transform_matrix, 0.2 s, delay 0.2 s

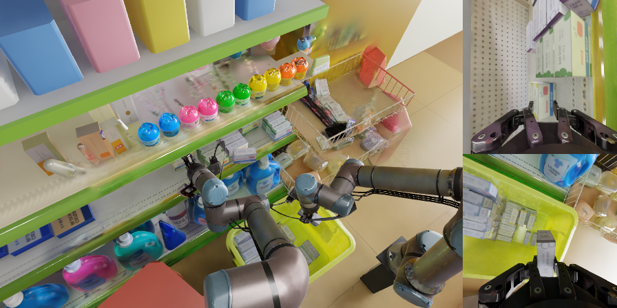R 348 -105 422, -14 -27 -95, 31 -93 22, 34. L 759 260 610, 85 -2 -52, -52 1 -85, 46. Camera 111 465 1584, 49 -32 -81, -54 -84 0
right matrix: 0.941 0.306 -0.141 0.348 0.261 -0.927 -0.270 -0.105 -0.213 0.217 -0.953 0.422; gripper: 0.034
left matrix: -0.027 -0.519 0.855 0.759 -1.000 0.015 -0.023 0.260 -0.001 -0.855 -0.519 0.610; gripper: 0.046

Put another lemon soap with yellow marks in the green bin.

right matrix: 0.961 0.026 -0.274 0.281 0.011 -0.998 -0.057 -0.047 -0.275 0.051 -0.960 0.275; gripper: 0.000
left matrix: -0.027 -0.520 0.854 0.774 -1.000 0.015 -0.022 0.260 -0.001 -0.854 -0.520 0.589
